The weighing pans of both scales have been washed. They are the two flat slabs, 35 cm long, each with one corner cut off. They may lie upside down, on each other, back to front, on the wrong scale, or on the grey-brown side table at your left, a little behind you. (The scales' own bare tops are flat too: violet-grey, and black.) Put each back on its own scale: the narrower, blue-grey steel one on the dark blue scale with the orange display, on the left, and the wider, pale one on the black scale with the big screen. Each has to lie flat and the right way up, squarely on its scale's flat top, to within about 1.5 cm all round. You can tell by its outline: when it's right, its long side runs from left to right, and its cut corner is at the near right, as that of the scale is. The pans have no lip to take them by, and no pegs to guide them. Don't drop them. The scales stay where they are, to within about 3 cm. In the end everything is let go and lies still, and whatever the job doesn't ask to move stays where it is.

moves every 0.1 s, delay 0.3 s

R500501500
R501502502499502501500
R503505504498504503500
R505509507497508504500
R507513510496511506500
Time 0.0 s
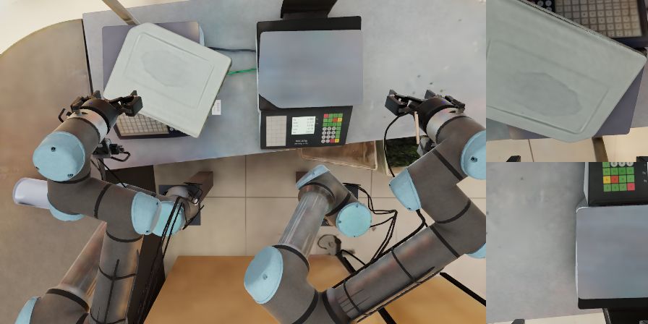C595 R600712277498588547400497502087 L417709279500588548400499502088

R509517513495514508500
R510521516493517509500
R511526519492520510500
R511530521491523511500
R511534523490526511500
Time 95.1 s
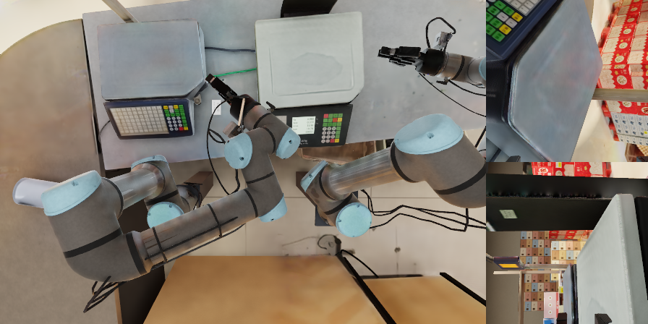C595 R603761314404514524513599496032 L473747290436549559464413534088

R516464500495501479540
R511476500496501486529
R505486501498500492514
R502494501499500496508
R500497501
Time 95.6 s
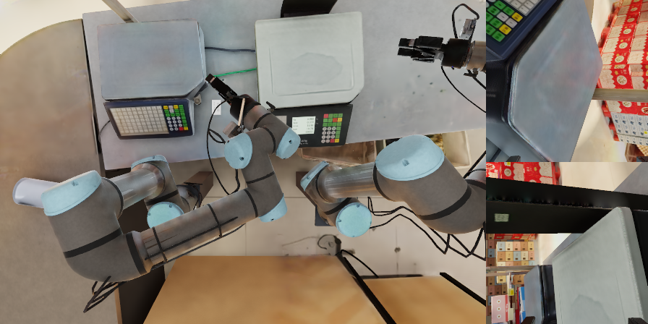C595 R608749314411539523537592490073 L473747290436549559464413534088

hold
hold
hold
hold
hold
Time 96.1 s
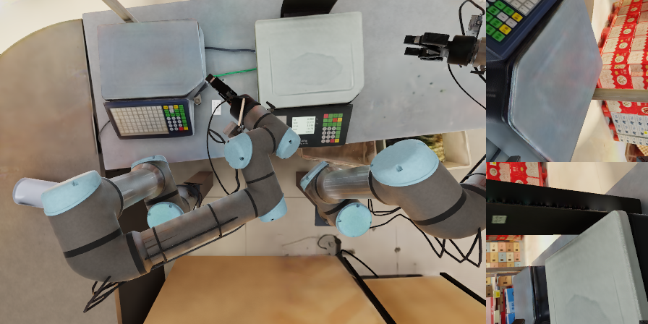C595 R610745314414545522544589489087 L473747290436549559464413534088

hold
hold
hold
hold
hold
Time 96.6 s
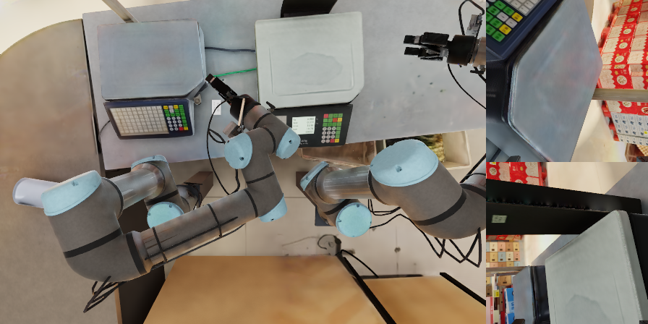C595 R610745314414545522544589489087 L473747290436549559464413534088

hold
hold
hold
hold
hold
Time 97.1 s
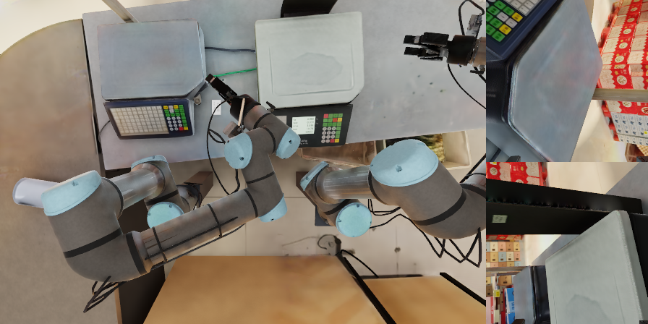C595 R610745314414545522544589489087 L473747290436549559464413534088

hold
hold
hold
hold
hold
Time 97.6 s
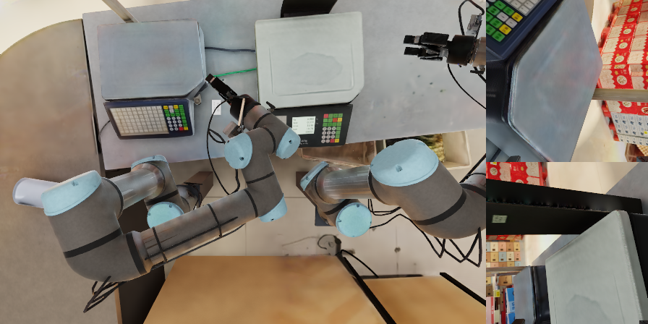C595 R610745314414545522544589489087 L473747290436549559464413534088

done
